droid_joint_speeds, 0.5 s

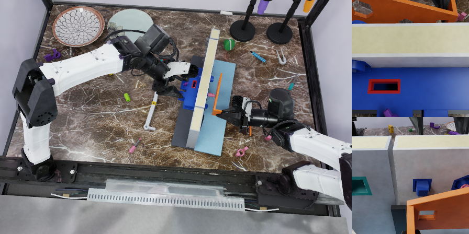R joints 27 69 16 27 -53 -23, 196 -164 135, 16 95 -26, 99 -16 0, 5. L joints -48 116 99 -41 32 40, 268 -32 165, -10 -70 -71, -99 15 0, 59. Camera -156 -26 926, 39 1 -92, 6 -100 2

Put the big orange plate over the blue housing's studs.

[0.11, 0.07, 0.00, 0.13, 0.10, 0.08, 1.00, 0.00, 0.00, 0.00, 0.00, 0.00, 0.00, 0.49]
